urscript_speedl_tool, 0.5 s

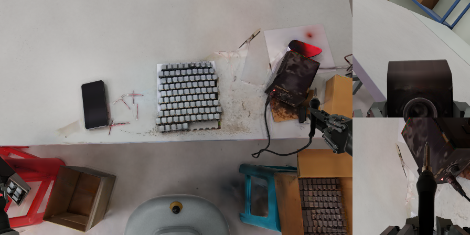R 355 644 150, -33 64 69, 17 76 -62, 19. L -527 747 -12, -48 27 83, 62 -57 54, 70. Camera 852, 1 98 21, 100 -1 0

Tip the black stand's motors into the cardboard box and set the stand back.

speedl(in_tool([0.000, 0.000, 0.000, 0.00, 0.00, 0.00]), a=5) # right
rq_move(255) # right
speedl(in_tool([-0.066, -0.098, 0.010, -0.24, 0.17, -0.67]), a=5) # left
rq_move(184) # left
